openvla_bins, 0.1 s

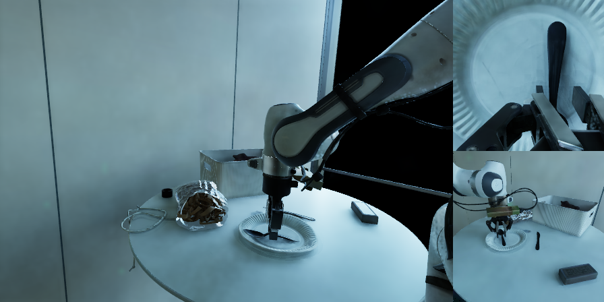R 129 225 626, -4 99 16, -11 16 -98, 36. Camera 343, 4 -99 -16

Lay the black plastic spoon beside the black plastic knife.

128 128 128 128 128 128 104
